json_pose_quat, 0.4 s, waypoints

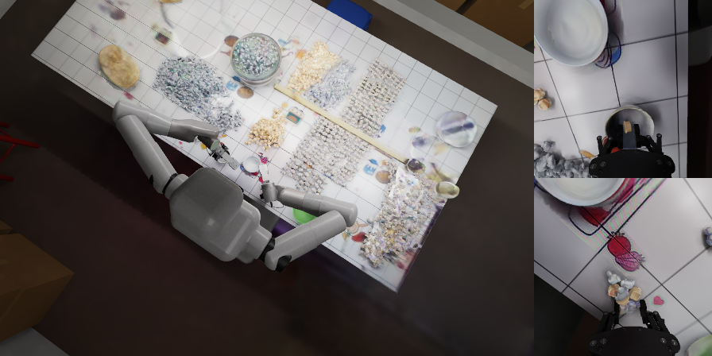R 175 -92 16, 0 3 -100, 71 -71 -2, 33. L 224 236 34, 0 -6 -100, -99 14 -1, 18. Camera 110 -128 1303, 11 7 -99, 54 -84 0
{"right": {"position": [0.175, -0.092, 0.016], "rotation": [0.011, -0.924, -0.382, -0.007], "gripper": 0.033}, "left": {"position": [0.224, 0.236, 0.034], "rotation": [0.023, 0.657, -0.753, 0.023], "gripper": 0.018}}

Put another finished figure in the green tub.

{"right": {"position": [0.177, -0.103, 0.053], "rotation": [0.022, -0.921, -0.389, -0.008], "gripper": 0.000}, "left": {"rotation": [0.022, 0.657, -0.753, 0.024], "gripper": 0.029}}
